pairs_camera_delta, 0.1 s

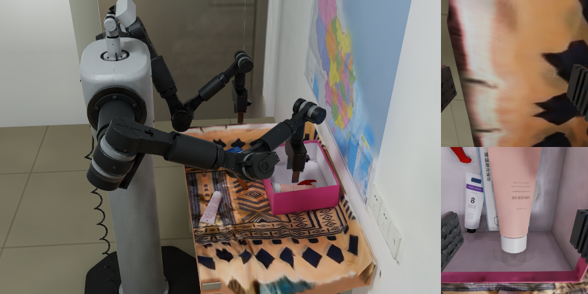R 267 95 1935, -1 82 57, 12 57 -82, 75. L 81 -142 2350, -1 82 57, 16 56 -81, 80. Camera 1310, 0 -83 -56

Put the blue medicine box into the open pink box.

R: position x=+0 y=+7 z=-55 rotation rx=+0.1 ry=+0.2 rz=-0.4 grip=+5 | L: position x=-5 y=+24 z=-23 rotation rx=-0.6 ry=-3.3 rz=-1.2
